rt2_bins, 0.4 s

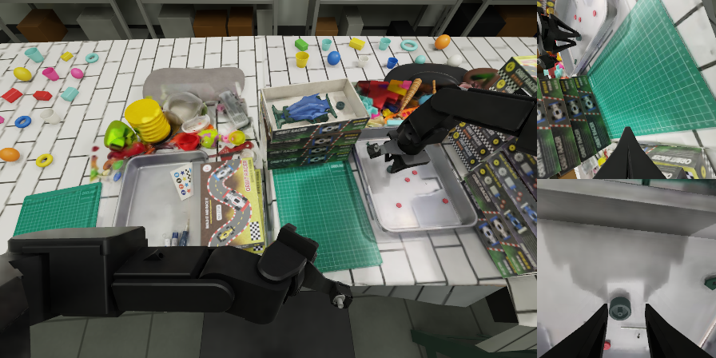R 574 -313 23, 2 2 -100, 98 17 2, 35. L 341 -48 112, 55 -47 -69, -63 31 -71, 0. Base. Camera 220 23 580, 49 0 -87, 0 -100 -1

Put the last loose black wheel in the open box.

0 127 127 126 127 129 128 163 128 128 128 128 128 128 255 128 128 128
